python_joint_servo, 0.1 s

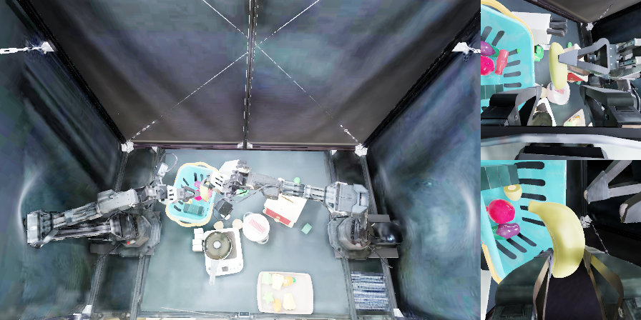R joints -13 21 -17 4 34 -95, 137 154 243, 14 77 -62, 10 61 78, 28. L joints 21 -51 51 1 33 -69, 95 197 263, 29 -78 -56, -19 -62 77, 54. Camera -231 37 1233, 44 -1 -90, 1 -100 2
right.servo_j([-0.231, 0.359, -0.302, 0.067, 0.590, -1.665])
right.gripper.move(0.028)
left.servo_j([0.362, -0.883, 0.885, 0.025, 0.578, -1.199])
left.gripper.move(0.054)

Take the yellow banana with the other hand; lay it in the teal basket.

right.servo_j([-0.229, 0.354, -0.299, 0.064, 0.588, -1.662])
right.gripper.move(0.000)
left.gripper.move(0.053)
